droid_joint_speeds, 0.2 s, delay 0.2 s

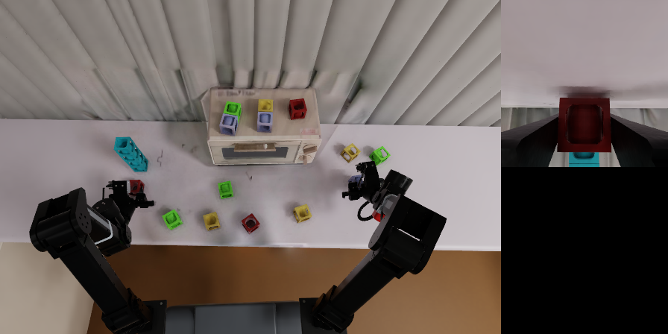R joints -34 119 58 2 -25 -34, 395 -428 42, 60 8 -80, -13 99 0, 45. L joints 21 128 31 67 20 12, 394 352 25, 86 1 -51, -1 100 0, 44. Camera 56 -47 960, 41 -1 -91, -1 -100 0

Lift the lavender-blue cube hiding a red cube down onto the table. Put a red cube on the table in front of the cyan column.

[0.00, 0.07, 0.00, 0.06, 0.00, 0.00, 0.71, -0.01, 0.01, -0.01, 0.02, -0.01, 0.00, 0.70]
